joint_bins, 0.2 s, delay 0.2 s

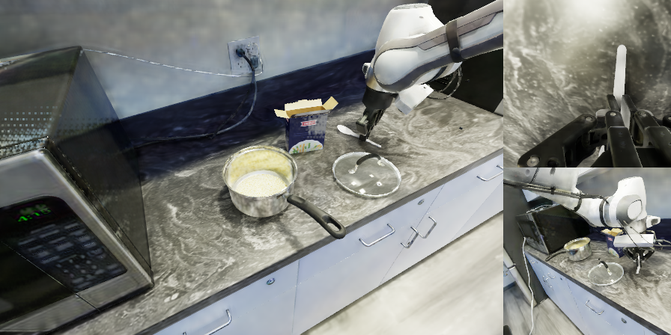R joints -19 47 14 -80 -12 130 -19, 736 -109 17, 5 1 -100, -26 97 0, 10. Camera 326 453 483, 68 -29 -67, -46 -89 -8

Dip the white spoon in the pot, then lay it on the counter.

127 120 130 126 129 123 125 147
